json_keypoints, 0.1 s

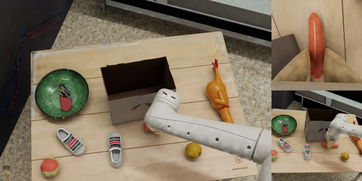R 553 -106 21, 12 -3 -99, -96 25 -12, 36. Camera 199 44 1253, 38 -7 -92, -18 -98 0
{"arm": {"points": [538.8, -101.7, 140.6, 579.7, -113.0, 24.9, 526.2, -98.8, 18.1]}}

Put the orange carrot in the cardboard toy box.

{"arm": {"points": [538.7, -102.2, 140.4, 562.5, -108.9, 22.5, 543.3, -103.8, 20.0]}}
